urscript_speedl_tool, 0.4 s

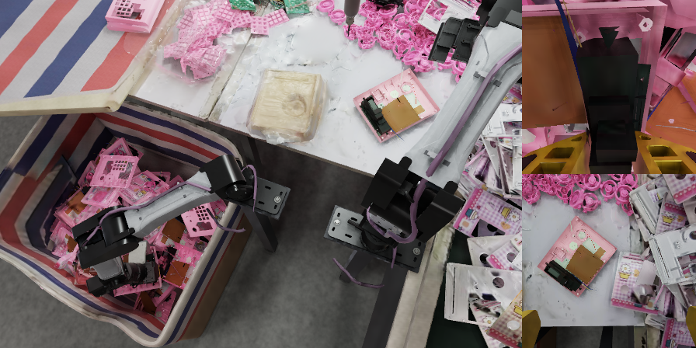R 295 563 414, 16 89 43, 92 2 -39, 94. L -510 1226 159, 1 99 12, 99 -3 16, 25. Camera 863, -11 92 37, 99 12 0

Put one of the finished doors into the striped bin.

speedl(in_tool([0.000, 0.000, 0.000, 0.00, 0.00, 0.00]), a=5) # right
rq_move(0) # right
speedl(in_tool([-0.002, -0.012, -0.022, 0.01, 0.00, 0.01]), a=5) # left
rq_move(93) # left
